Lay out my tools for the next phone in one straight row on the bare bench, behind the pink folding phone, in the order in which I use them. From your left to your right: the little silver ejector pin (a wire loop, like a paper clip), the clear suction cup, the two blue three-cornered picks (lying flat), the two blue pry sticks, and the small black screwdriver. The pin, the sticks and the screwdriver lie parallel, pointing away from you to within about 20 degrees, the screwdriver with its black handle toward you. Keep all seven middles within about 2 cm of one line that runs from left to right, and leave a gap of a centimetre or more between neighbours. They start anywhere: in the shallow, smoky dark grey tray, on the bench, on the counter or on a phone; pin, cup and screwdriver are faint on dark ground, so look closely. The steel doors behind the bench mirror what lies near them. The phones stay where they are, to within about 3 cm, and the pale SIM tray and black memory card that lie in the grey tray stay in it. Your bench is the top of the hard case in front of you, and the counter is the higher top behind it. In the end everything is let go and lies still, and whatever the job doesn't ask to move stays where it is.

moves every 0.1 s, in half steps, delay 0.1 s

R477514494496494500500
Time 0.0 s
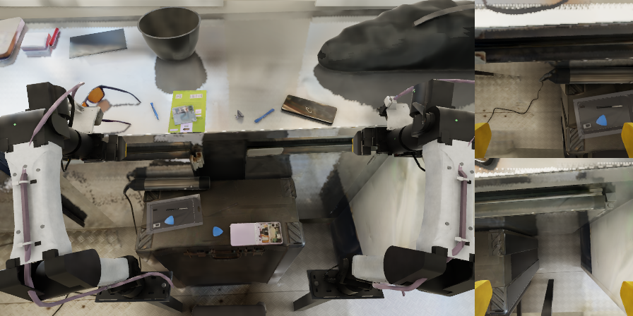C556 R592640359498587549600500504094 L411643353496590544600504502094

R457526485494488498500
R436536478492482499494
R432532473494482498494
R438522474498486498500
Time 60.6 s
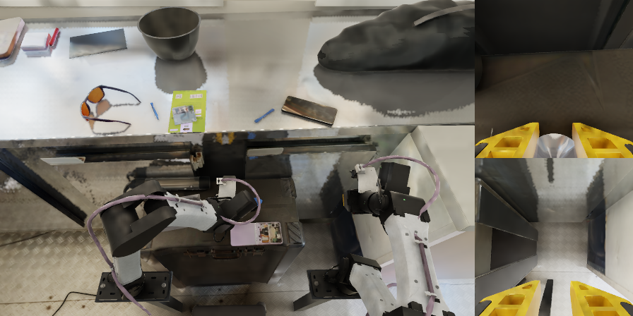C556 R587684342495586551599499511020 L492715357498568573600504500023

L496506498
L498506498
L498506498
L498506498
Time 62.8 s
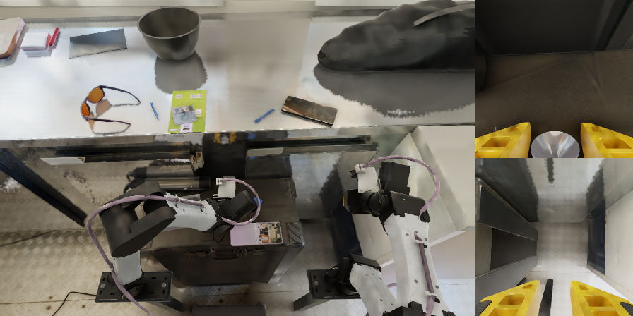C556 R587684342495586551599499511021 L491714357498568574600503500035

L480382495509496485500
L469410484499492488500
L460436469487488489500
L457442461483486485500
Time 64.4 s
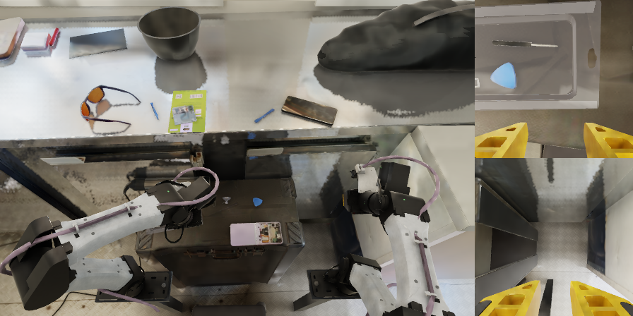C556 R587684342495586551599499511021 L460699328491596526599505516039

L447496484483494489500
L455496485485498489505
L461494491489500489505
L461494493491500491500
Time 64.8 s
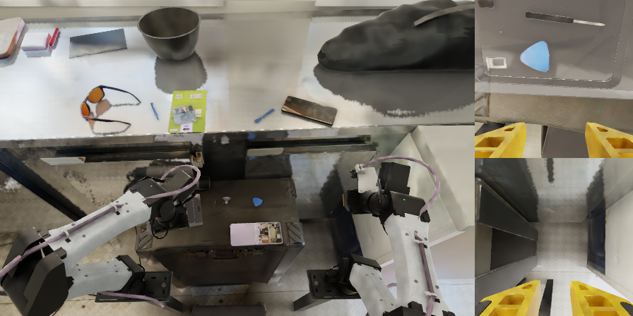C556 R587684342495586551599499511021 L450702324493599509597505522043

L468492496495500492500
L480488501502502494500
L482488505504502496500
L482488505506502496500
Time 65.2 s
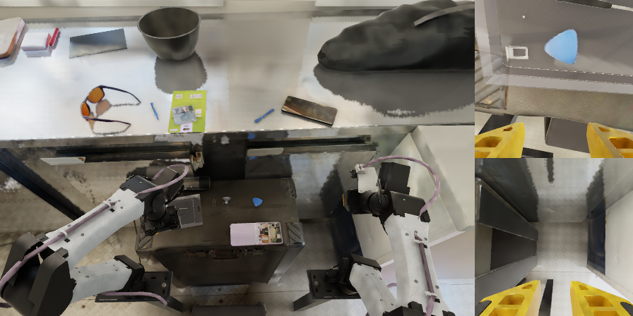C556 R587684342495586551599499511021 L445703321496600500597504523044

L478490506506500498500
L478490506506500498500
L480490507506500500500
L480490507506500500500
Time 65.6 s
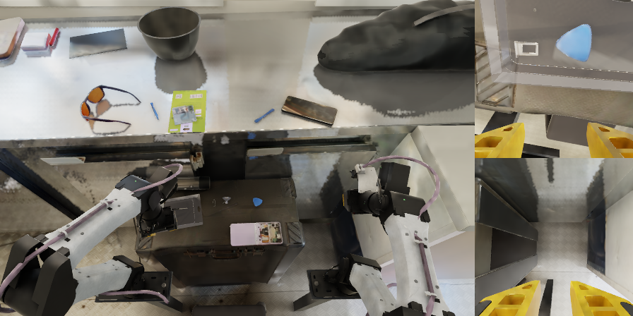C556 R587684342495586551599499511021 L442704320497600495597504524044

L482490507506500500500
L487488509508500499500
L491488511510502501500
L493488511510502501500
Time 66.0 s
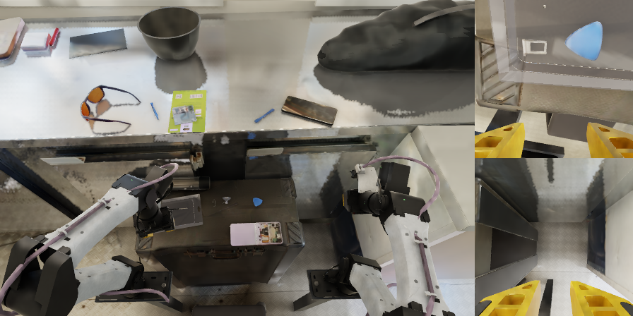C556 R587684342495586551599499511021 L441704319499600493597503524044

L493488511510500501500
L493488513510500503500
L493488511510500503500
L493490511508500501500
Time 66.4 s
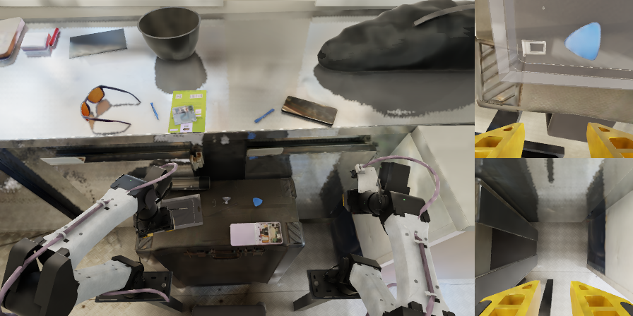C556 R587684342495586551599499511021 L441704319499600494597502524044

L495494508506500502500
L494496506
L496498506
L498498504
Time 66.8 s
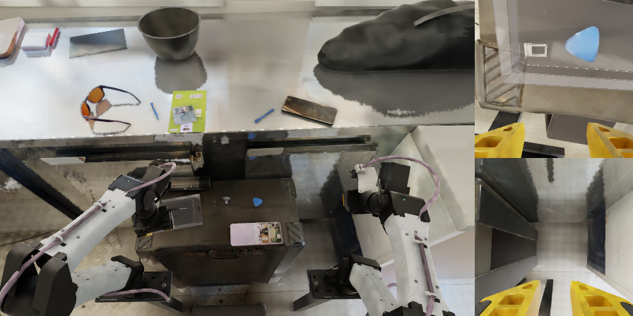C556 R587684342495586551599499511021 L440703320499600496597502524044

L500498504
L500498504
hold
hold
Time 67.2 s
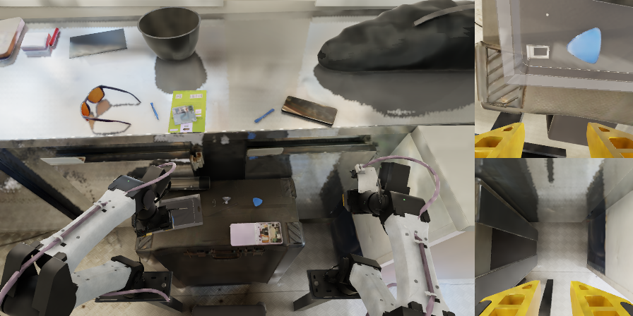C556 R587684342495586551599499511021 L440703320498600496597502524044

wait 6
L508514528506496498500
L514528551510494497500
L514534549506492498500
L511536541504492500500
L511534541504490498500
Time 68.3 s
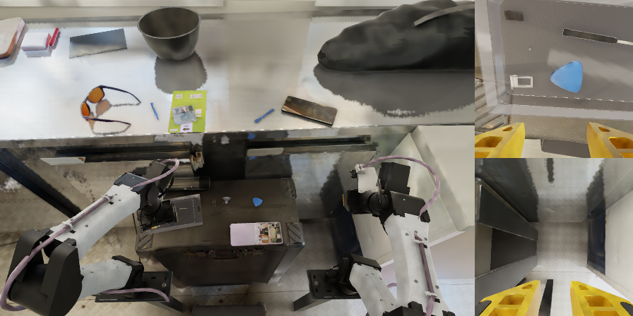C556 R587684342495586551599499511021 L442706328501600502597499525044

L509534539504490498500
L506532530502490500500
L503530510496494502500
L498530494488494505500
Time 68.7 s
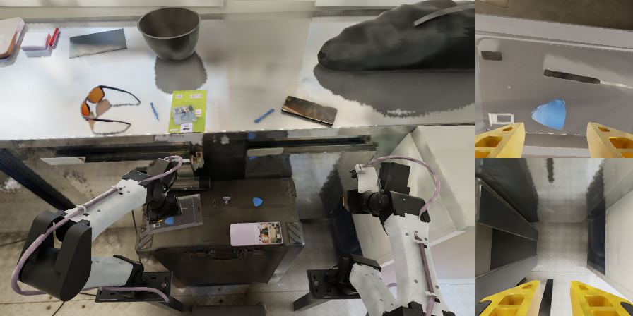C556 R587684342495586551599499511021 L444711335502600506596497528044

L495528488486496505500
L495526488488496503500
L497522490490496503500
L497522490490496503500
